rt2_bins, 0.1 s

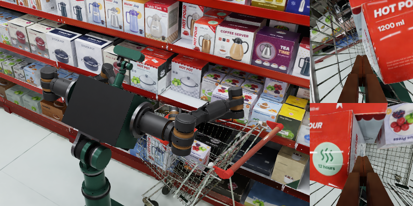R 471 -178 -40, 49 24 -84, -1 -96 -28, 0. L 485 10 -20, 47 -5 -88, -36 -92 -14, 0. Base. Head 0 39. Camera -827 -906 1237, 69 46 -56, 55 -83 0

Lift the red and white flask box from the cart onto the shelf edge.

0 130 129 125 128 128 128 255 130 128 125 128 128 128 255 128 128 128 128 128
